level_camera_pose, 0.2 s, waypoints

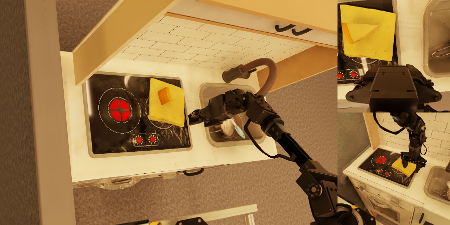R 528 634 245, -1 100 -2, 100 1 8, 46. Camera 700, 54 78 31, 82 -57 0
R632659311499600498600501508046

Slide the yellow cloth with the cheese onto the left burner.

R627657312500600498600500507052
